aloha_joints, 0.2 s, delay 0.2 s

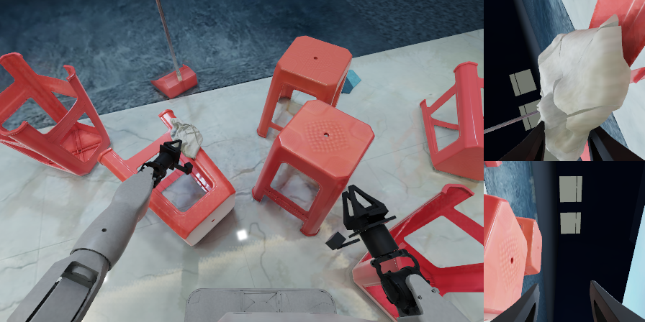R joints 43 -28 3 130 72 -1 -7, 378 -197 632, 95 32 0, 0 0 100, 44. L joints 14 31 -29 -57 -69 -12 -12, 694 318 362, 88 -33 -33, -24 29 -93, 35. Torso joints -595. Base. Camera 161 60 1169, 50 0 -87, 0 -100 0
[0.251, 0.543, -0.506, -0.996, -1.212, -0.201, -0.218, 0.38, 0.749, -0.480, 0.056, 2.265, 1.262, -0.019, -0.131, 0.49, -0.595, 0.000, 0.000, 0.000]

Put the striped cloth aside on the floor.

[0.168, 0.635, -0.441, -1.254, -1.137, -0.181, -0.080, 0.34, 0.749, -0.480, 0.056, 2.265, 1.262, -0.019, -0.131, 0.50, -0.595, 0.000, 0.000, 0.000]
